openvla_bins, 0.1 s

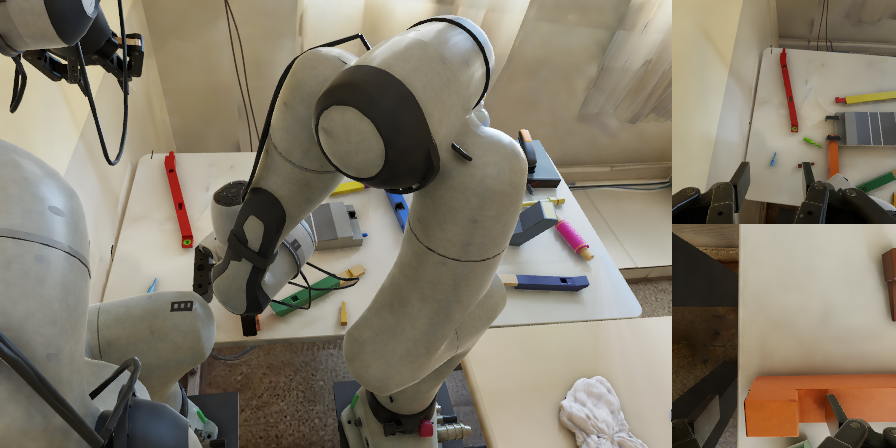R -181 194 1008, -6 68 73, -17 -73 67, 87. L -325 -195 675, -15 29 94, 98 -11 19, 48. Camera 922, 7 -67 -74

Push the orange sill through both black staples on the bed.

128 128 128 128 128 128 252 128 128 128 128 128 128 138
